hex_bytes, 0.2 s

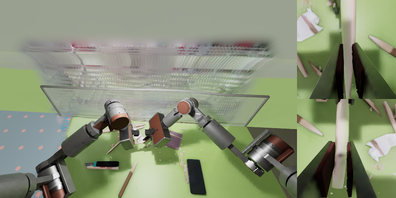R -18 701 382, -57 81 -9, -17 -1 99, 12. L -91 696 373, 16 99 2, 17 -1 -99, 8. Base. Camera 814, 0 71 71, 100 1 0

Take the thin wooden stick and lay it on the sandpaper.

7FF804800800800800FFF80E7FE7EC7FC819814B1F800800800
